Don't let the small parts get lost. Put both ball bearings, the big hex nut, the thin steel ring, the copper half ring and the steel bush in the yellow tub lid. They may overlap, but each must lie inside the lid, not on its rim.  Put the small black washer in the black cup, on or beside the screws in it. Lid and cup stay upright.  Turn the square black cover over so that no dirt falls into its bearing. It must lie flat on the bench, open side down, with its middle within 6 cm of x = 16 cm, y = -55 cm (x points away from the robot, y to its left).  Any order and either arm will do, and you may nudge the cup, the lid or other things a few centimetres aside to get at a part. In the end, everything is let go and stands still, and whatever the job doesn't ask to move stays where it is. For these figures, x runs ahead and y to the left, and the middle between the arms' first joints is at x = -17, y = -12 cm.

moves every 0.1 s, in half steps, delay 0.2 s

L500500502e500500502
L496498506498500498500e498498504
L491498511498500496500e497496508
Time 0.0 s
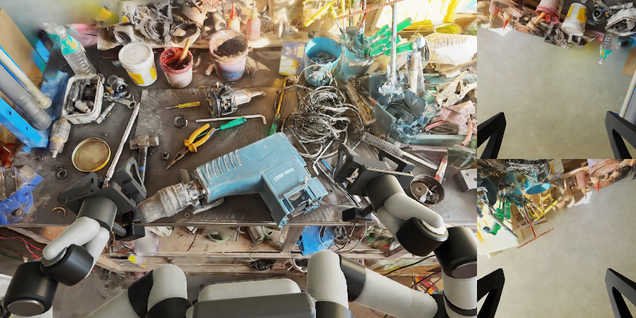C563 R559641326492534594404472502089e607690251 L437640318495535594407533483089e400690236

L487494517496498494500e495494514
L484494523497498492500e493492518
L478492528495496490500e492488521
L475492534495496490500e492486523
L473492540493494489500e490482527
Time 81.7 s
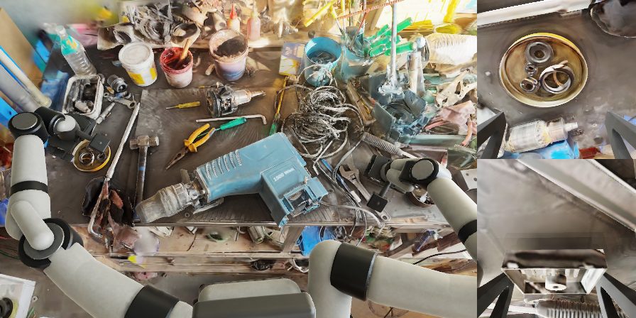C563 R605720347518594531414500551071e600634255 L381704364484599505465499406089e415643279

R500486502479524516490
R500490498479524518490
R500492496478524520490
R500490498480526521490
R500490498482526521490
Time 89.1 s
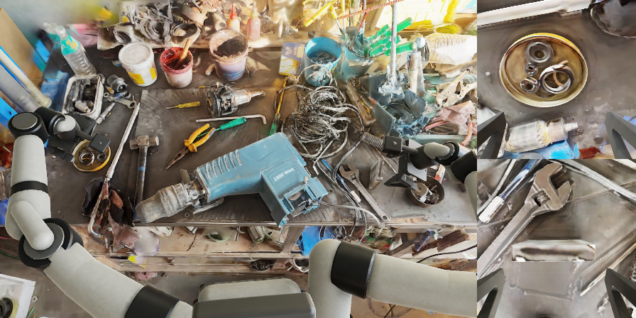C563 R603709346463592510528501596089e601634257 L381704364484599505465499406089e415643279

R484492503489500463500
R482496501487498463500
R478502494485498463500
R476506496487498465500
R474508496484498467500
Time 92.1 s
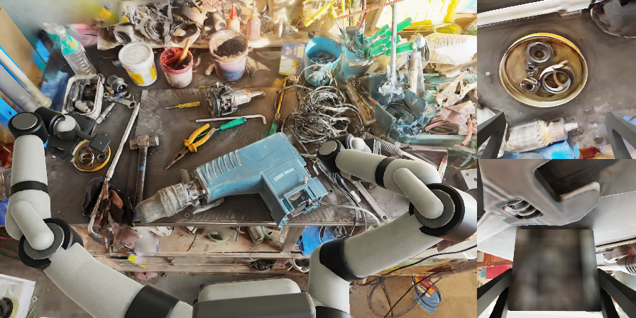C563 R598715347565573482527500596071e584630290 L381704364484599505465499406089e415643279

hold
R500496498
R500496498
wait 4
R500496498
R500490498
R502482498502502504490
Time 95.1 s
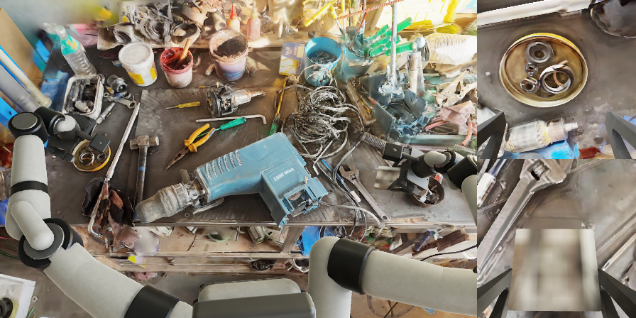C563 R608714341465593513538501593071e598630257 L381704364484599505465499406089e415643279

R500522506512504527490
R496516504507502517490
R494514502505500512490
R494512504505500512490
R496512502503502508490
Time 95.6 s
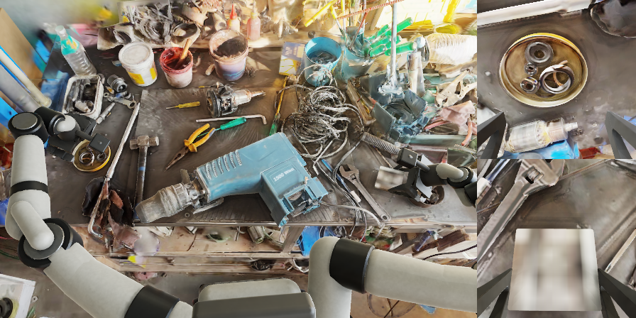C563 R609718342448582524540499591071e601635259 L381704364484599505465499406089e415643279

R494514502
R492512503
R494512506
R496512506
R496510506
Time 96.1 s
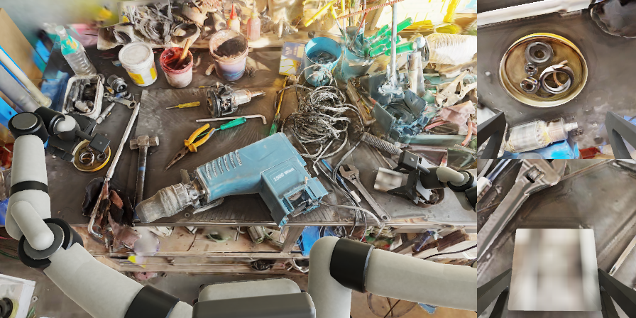C563 R609720341444579525541500591071e601637259 L381704364484599505465499406089e415643279

R498510506
R498508504500500502514
R498506504500500502512
R496504504502500500511
R496504504
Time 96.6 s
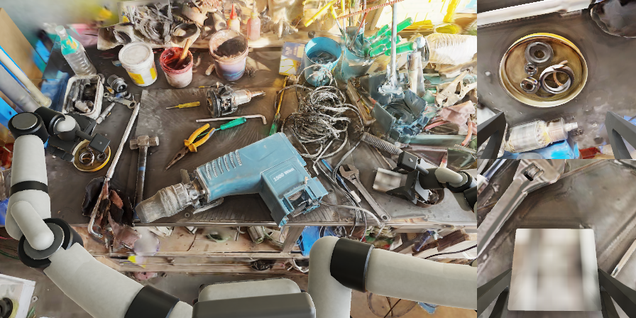C563 R609721342444579525541500591076e602637260 L381704364484599505465499406089e415643279

R496502504
R496504504
R496504504
R496502504
R496504504
R496504504
R496504504
R496504504
R498504504
R498502502
R498502502
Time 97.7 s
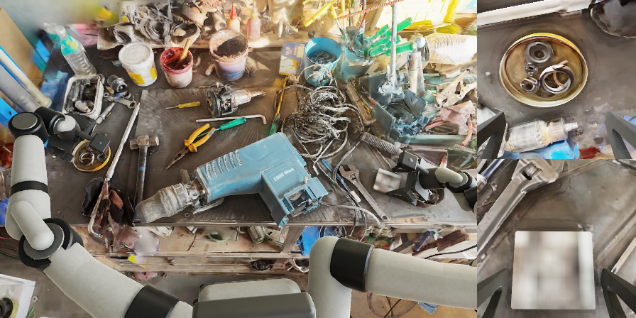C563 R609722342444579526541499591081e602637260 L381704364484599505465499406089e415643279

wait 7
R498486502
R498470502
R496460500500492500500
R496450498502484496500
R498456498505474492500
R498464496505464488500
R498470498505462488500
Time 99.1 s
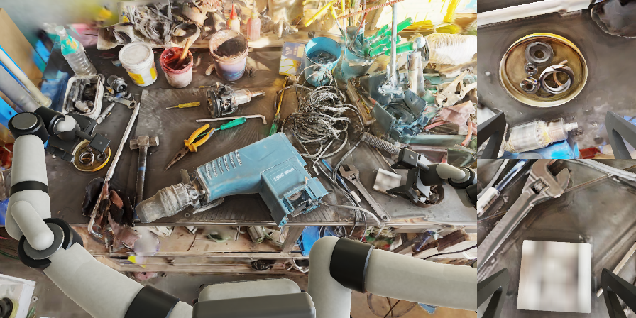C563 R607716342443579522534498594081e601636259 L381704364484599505465499406089e415643279

R492476495507462488500
R486480493505460488500
R484480495505460488500
R482482497507460490500
R482488493505462488500
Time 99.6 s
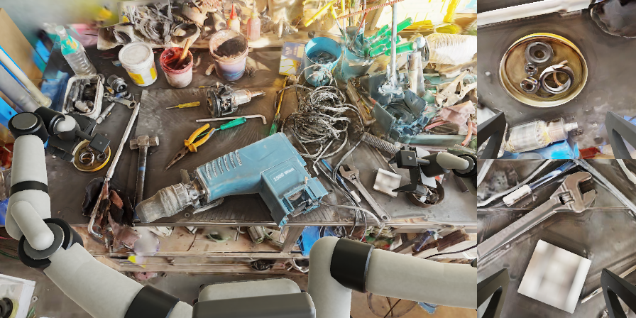C563 R605710341446584509500490600081e602637261 L381704364484599505465499406089e415643279

R480490495505462488500
R478490494505460488500
R476496494505460488500
R474498494505460488500
R473498492505458488500
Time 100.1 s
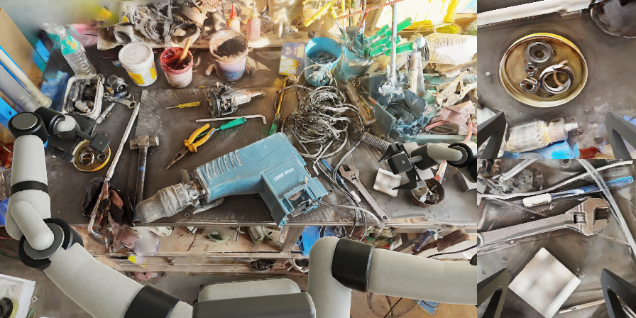C563 R600706341453588497467485593081e603639263 L381704364484599505465499406089e415643279

R475500492505458488500
R475502492505460488500
R476502494505460488500
R476500494505460488500
R476500494505460488500
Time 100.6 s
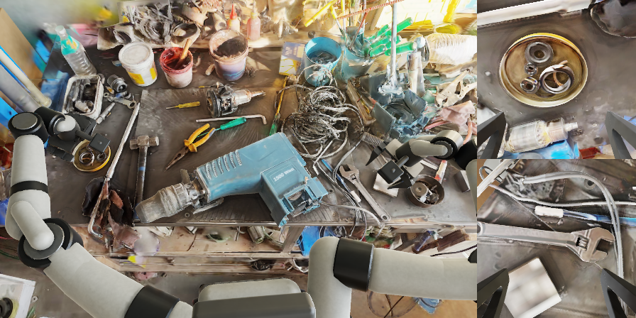C563 R593706340464593488436485575081e604642265 L381704364484599505465499406089e415643279

R477502492505460488500
R476502494507460486500
R478502496507460486500
R478500496507460486500
R478502496505460488500
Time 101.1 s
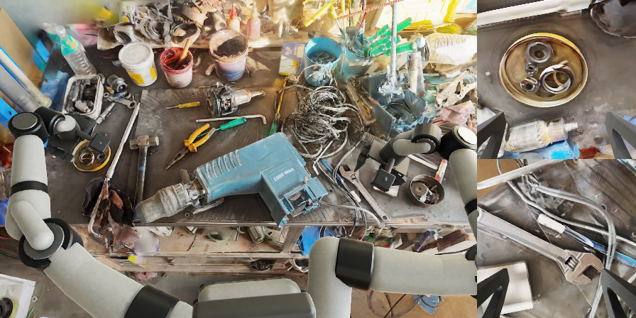C563 R587706338478596484413488548081e606646268 L381704364484599505465499406089e415643279

R476504496505460488500
R476506496505462488500
R481512489503462486500
R485522485499464486500
R485520487499466488500
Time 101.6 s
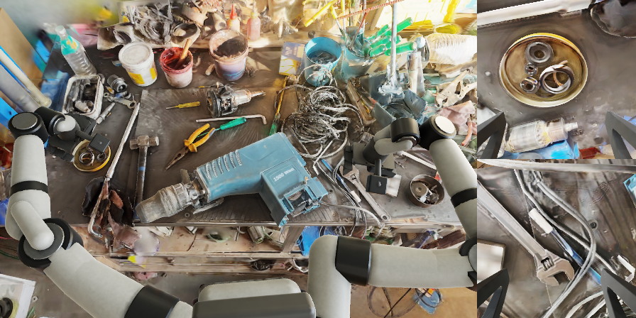C563 R580705339492599488401494513081e607650272 L381704364484599505465499406089e415643279

R492512493501478490500
R494510494501482492500
R494508498503480492500e487476511
R494504498503482490500e483470511
R492504497501490492500
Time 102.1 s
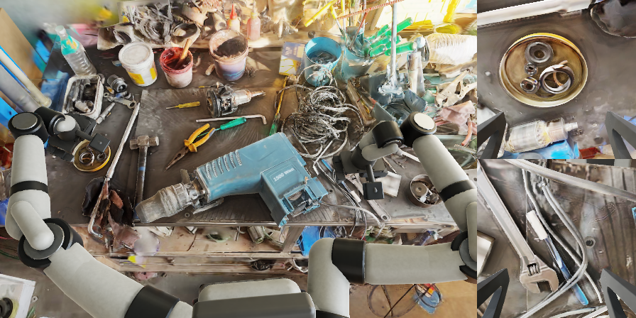C563 R576708338501599489400500490081e606651275 L381704364484599505465499406089e415643279

R490504499500492496500
R490506499
R496504498e492484503
Re492482501
hold
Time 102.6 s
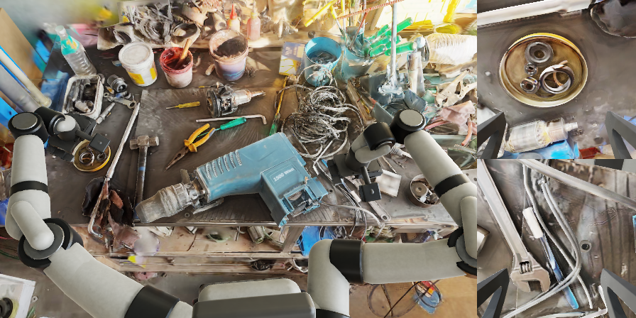C563 R574709337505599490402503483081e604648277 L381704364484599505465499406089e415643279

R502496502
hold
hold
hold
hold
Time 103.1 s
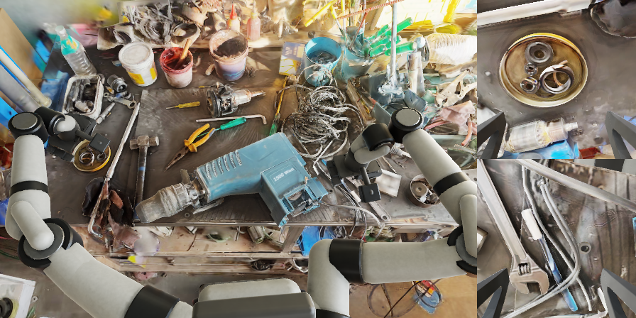C563 R574709337506599490402504482081e604647277 L381704364484599505465499406089e415643279

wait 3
R502504500500498498508
R506510498500496498508
R508524499500496500505
R508536499
R506540500500498498500e506520502
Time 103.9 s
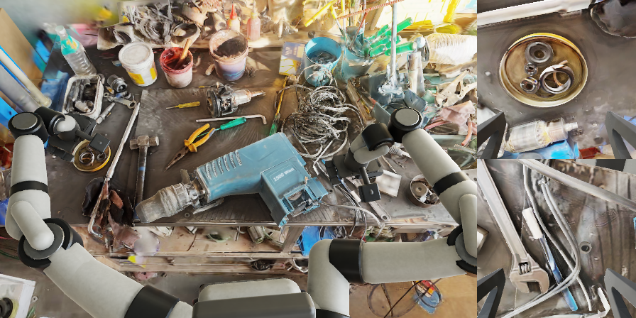C563 R574710337506599490402504481088e604647277 L381704364484599505465499406089e415643279

R508536501500500494500e504512502
R500522498
R506516500503498490500
R512516505505498482500
R508512503503498488500
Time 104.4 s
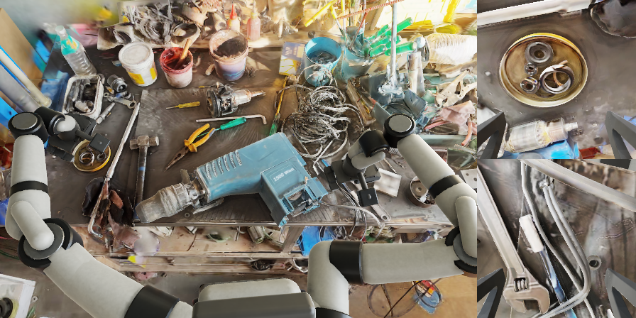C563 R575717337509599490402507480089e605651278 L381704364484599505465499406089e415643279

R510508501501498486500e492482503
R514504503504498478500e486470505
R508500501504498474500
R508496503506498474500
R510498503506496476500
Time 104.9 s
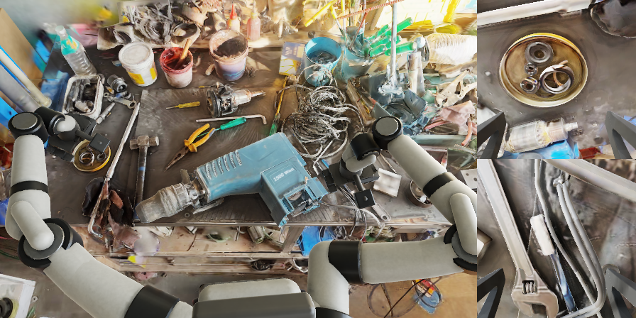C563 R577719338523597493405521479089e603648279 L381704364484599505465499406089e415643279

R510498503504496478500
R506500502503498486500
R506506502503500492500
R506510500e494492504
R506512500e494492504
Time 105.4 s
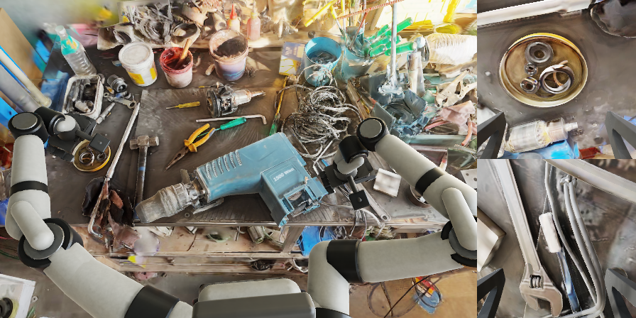C563 R578718338536593497409535478089e600643280 L381704364484599505465499406089e415643279

R500508498
R500506498
R500504498
R500504498
R500504498
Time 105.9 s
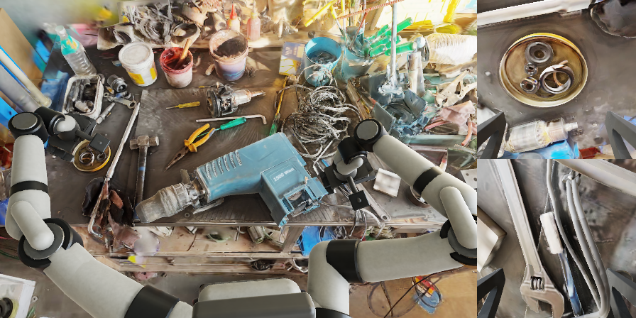C563 R579719339538592498410537478089e600642280 L381704364484599505465499406089e415643279

R500506498
R500506498
R500504498
R500504498
R500504498
R500504498
R500504498
R500504498
R500504498498500504500
R498506498497500508500
R497508492495514514500
R493510485495528518500
R491510481495530518500
R489508483495528514500
R485506485495526512500
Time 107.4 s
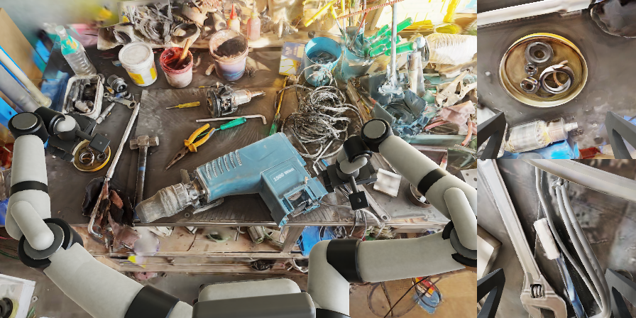C563 R579720337531595492405530488089e600641279 L381704364484599505465499406089e415643279

R485506485495526512500
R485504485495524510500
R481504485496524506500
R479504484496522506500
R479504484496522506500
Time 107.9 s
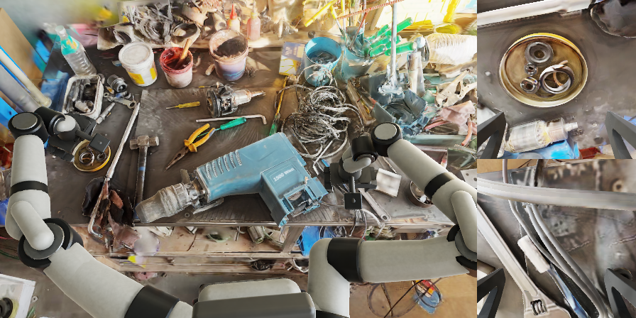C563 R577721335521596484403523510088e600639276 L381704364484599505465499406089e415643279

R481504485496522506500
R479504484496522506500
R479504486493522508500
R477504486495522508500
R481502489496522506500
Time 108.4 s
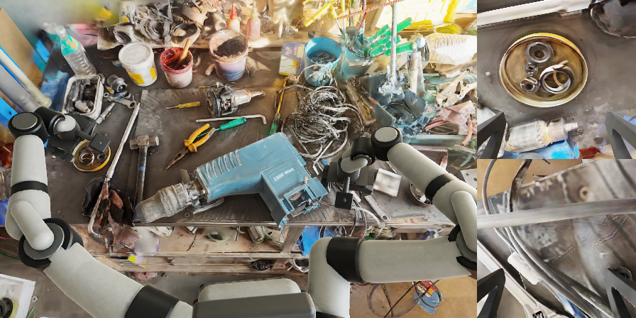C563 R574721333516596479407522529088e598635275 L381704364484599505465499406089e415643279

R481502489496522504500
R488496493495506508500
R500500500500500500500
R500500500500500500500
hold
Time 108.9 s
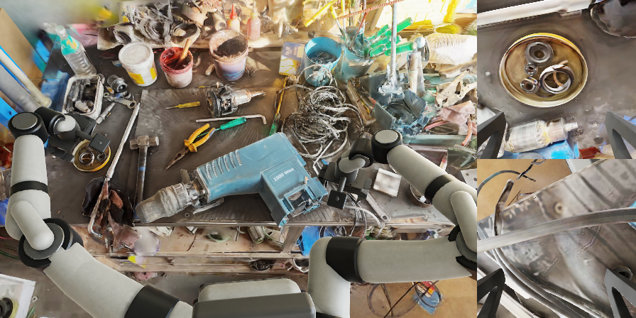C563 R571721331510596475410520540089e597633274 L381704364484599505465499406089e415643279

hold
hold
R504494504496498502500
R507488509494500504500
R502482522485500509500
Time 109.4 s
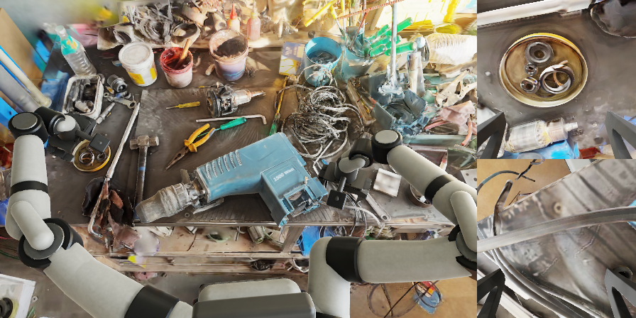C563 R571721331509596474410519540089e597634275 L381704364484599505465499406089e415643279

R496478532479498512500
R488482529479492512486e461502567
R485488519479484510486e441484570
R476480522481482509476
R476476526483482509485
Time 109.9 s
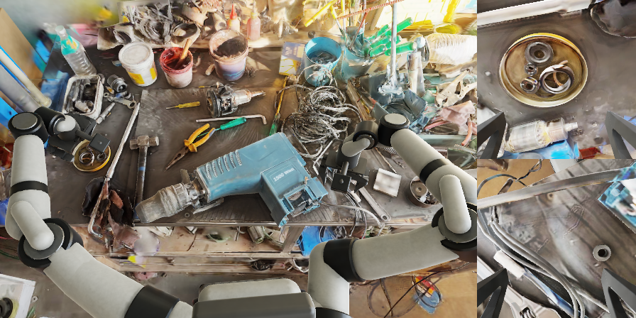C563 R569716336500592461407514534078e594637284 L381704364484599505465499406089e415643279

R481488517485484509475
R479494512487486509483e444498548
R479496508489488507491e449498540
R494498506494494500500
R496504502496496502485
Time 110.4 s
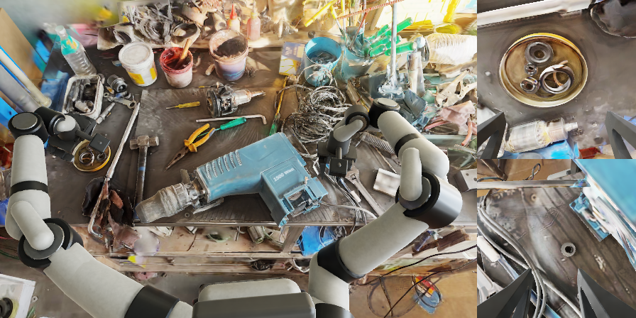C563 R562712341495587450402506520040e582636298 L381704364484599505465499406089e415643279

R494508502496494506485
R490510501495494510492
R492510499495496508500
R494510500496496506500
R496504502498496504500
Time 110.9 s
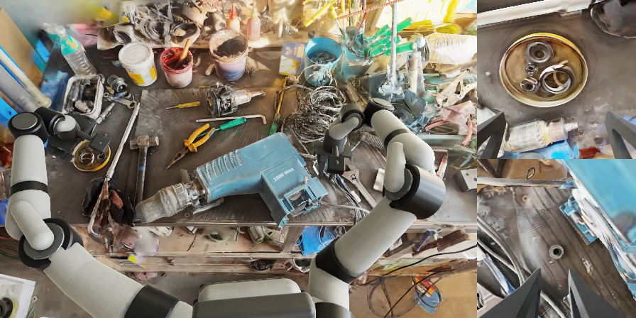C563 R559713341492584446401501517024e577638302 L381704364484599505465499406089e415643279

hold
R504500502
R504500502
R504500504
R504498504
R504498502
R504498502
R504498502
R504498502
R504498502
hold
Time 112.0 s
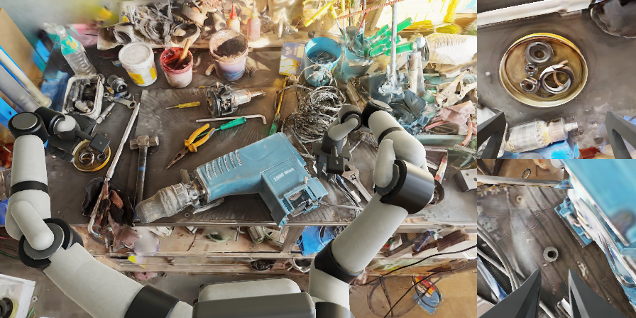C563 R558715341490583445401498516024e574638305 L381704364484599505465499406089e415643279

hold
hold
hold
R500510494
R501520486
R495526482e546518481
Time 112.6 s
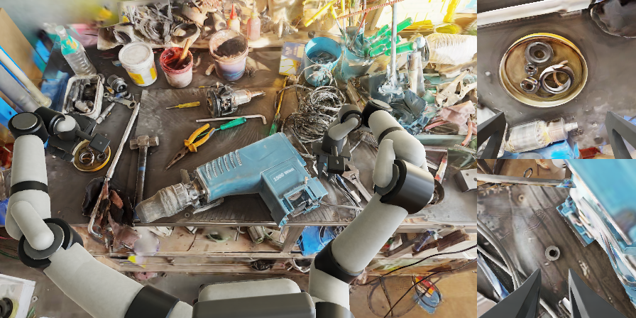C563 R559715341491583445401499515024e575638304 L381704364484599505465499406089e415643279

R491526481e546520479
R491520485
R491514487
R489512489
R491510491
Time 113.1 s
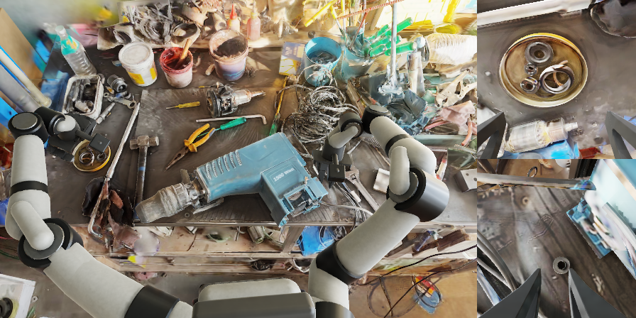C563 R560720337492583445401500514024e581641302 L381704364484599505465499406089e415643279

R490508495
R490510493
R490512493
R492512495
R492510497
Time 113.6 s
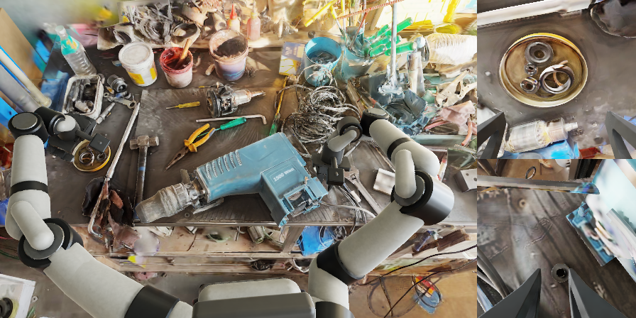C563 R560722336492583445401500514024e583642301 L381704364484599505465499406089e415643279

R492510497
R492510497
R492508497
R492508495e496498504
R492508495
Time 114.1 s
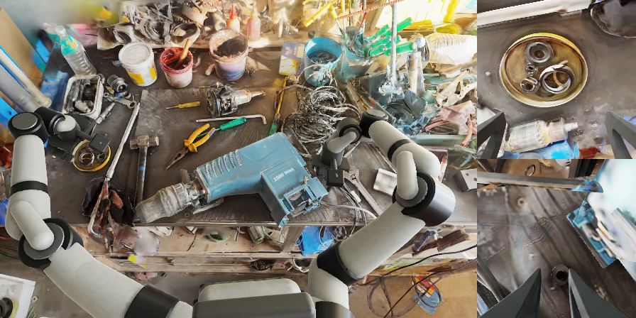C563 R559723336492583446401499514024e584644300 L381704364484599505465499406089e415643279

R494506496
R496506496
R496506496
R496504498
R496504498
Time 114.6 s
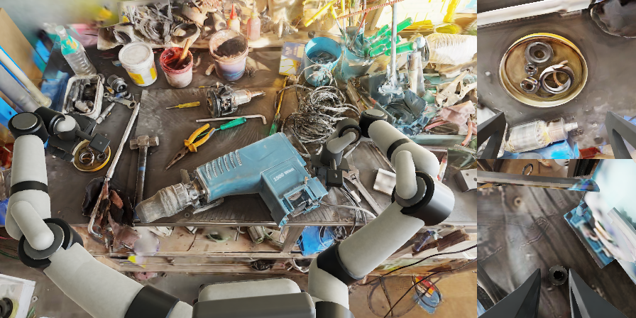C563 R559723336491584446401499514025e584643301 L381704364484599505465499406089e415643279

R496504496
R496506496
R496506496
R496504498
R496506496
R496500496
R496496496
R496498496
R496500498
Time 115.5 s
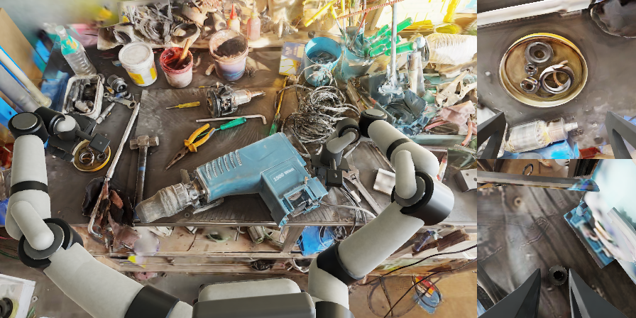C563 R559723336491583446401499514025e584643301 L381704364484599505465499406089e415643279

R496504498
R496506498
R496506498
R496504498
R496506496
R496506496
R496504498
R496504496
R496506496
R496504498
R496504498
R496506496
R496504498
R496506496
R496504496
R494502496
R490498493
R490500495
R492502497
R496504500
R496506500
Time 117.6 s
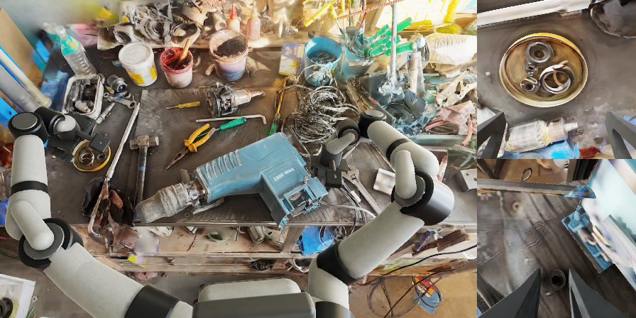C563 R558723335491583445401499514025e584643301 L381704364484599505465499406089e415643279

R496506500500500500475
R496506500500502500475
R490504499500504504487
R490504501500504504486
R490504499500504504486
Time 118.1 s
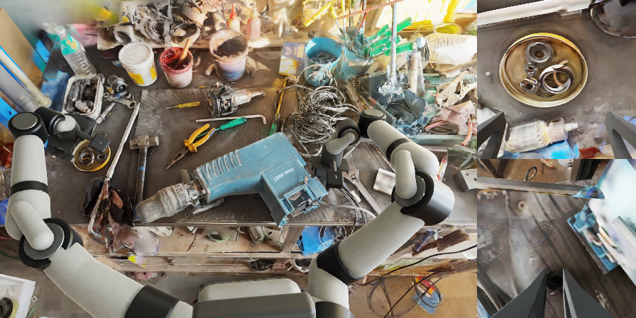C563 R559723335494583445401501513014e584643300 L381704364484599505465499406089e415643279

R490504499
R490504499
R490504499
R490504499
R490504499
R490504499
R490504499
R490504499
R490504499
R490504499
R490504499
R490504499
R490504499
R495490508
R503474514
R514452525504512498490
